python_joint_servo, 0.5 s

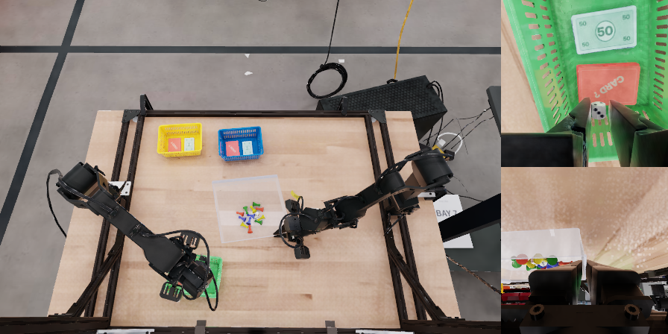R joints 16 102 31 31 5 8, -96 -73 32, -12 77 -63, -99 -13 2, 2. L joints -37 106 71 -55 0 -23, -202 201 60, 0 0 -100, -97 25 0, 9. Camera -315 5 1036, 41 1 -91, 1 -100 -1
right.servo_j([0.288, 1.779, 0.548, 0.540, 0.092, 0.136])
right.gripper.move(0.002)
left.servo_j([-0.652, 1.855, 1.247, -0.960, 0.005, -0.407])
left.gripper.move(0.009)

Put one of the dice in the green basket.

right.gripper.move(0.000)
left.servo_j([-0.654, 1.902, 1.188, -0.857, 0.003, -0.410])
left.gripper.move(0.000)
